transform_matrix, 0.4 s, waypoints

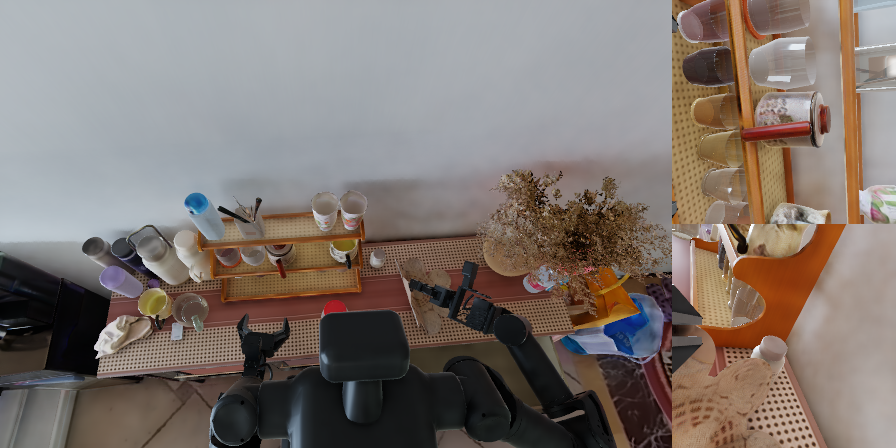R 330 -222 388, 55 67 -49, 11 -64 -76, 9. L 250 237 409, 95 -12 -29, -13 -99 -2, 107. Camera 6 55 1490, 44 -3 -90, -4 -100 1
right matrix: 0.826 0.109 0.554 0.330 -0.365 -0.645 0.671 -0.222 0.430 -0.756 -0.493 0.388; gripper: 0.009
left matrix: 0.282 -0.128 0.951 0.250 -0.056 -0.992 -0.117 0.237 0.958 -0.021 -0.286 0.409; gripper: 0.107

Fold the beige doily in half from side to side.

right matrix: 0.828 0.045 0.558 0.306 -0.498 -0.397 0.771 -0.272 0.257 -0.917 -0.306 0.390; gripper: 0.000
